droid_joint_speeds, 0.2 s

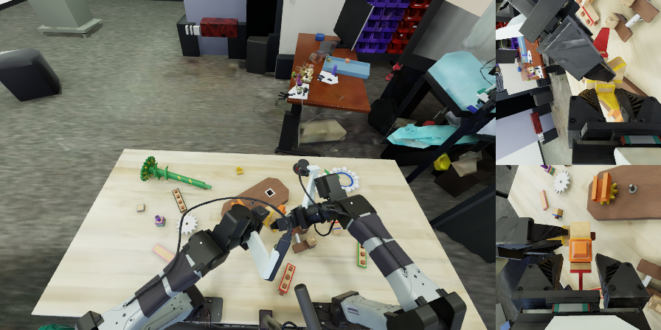R joints 19 76 69 -58 -43 -5, 235 -27 197, 7 75 -66, 58 -57 -59, 57. L joints -44 54 49 -30 2 82, 238 18 213, 57 -58 -58, -52 29 -81, 31. Camera -58 76 865, 63 1 -78, 4 -100 2

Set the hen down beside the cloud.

[0.05, 0.01, -0.04, 0.04, 0.01, 0.05, 0.38, 0.00, 0.00, 0.00, 0.00, 0.00, 0.00, 1.00]
